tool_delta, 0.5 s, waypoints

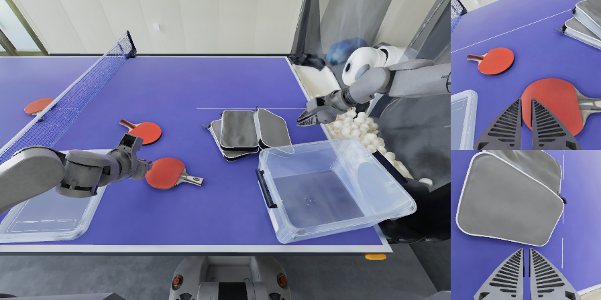R 338 531 635, -29 84 47, -10 -51 85, 10. L -300 559 425, -5 76 65, 95 23 -20, 19. Base. Head 0 48. Camera 651, 0 75 66, 100 0 0

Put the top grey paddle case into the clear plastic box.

R486485508499500502501 L593602521482517505491 B500500500
